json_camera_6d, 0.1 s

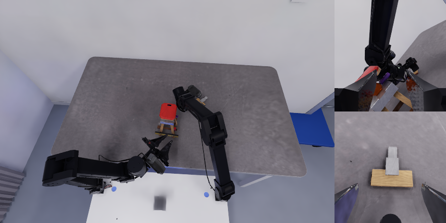R 183 -60 1110, 56 -10 82, 67 63 -38, 79. L 2 124 802, 67 -67 32, 56 74 36, 37. Camera 973, 0 -50 -86
{"right": {"position": [0.183, -0.060, 1.110], "rotation": [0.483, -0.767, -0.421, 0.673, 0.634, -0.382], "gripper": 0.079}, "left": {"position": [0.002, 0.124, 0.802], "rotation": [0.478, 0.062, -0.876, 0.564, 0.742, 0.361], "gripper": 0.037}}

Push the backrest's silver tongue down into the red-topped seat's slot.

{"right": {"position": [0.189, -0.059, 1.121], "rotation": [0.480, -0.767, -0.426, 0.666, 0.635, -0.393], "gripper": 0.081}, "left": {"position": [0.002, 0.124, 0.802], "rotation": [0.478, 0.061, -0.876, 0.564, 0.743, 0.360], "gripper": 0.036}}
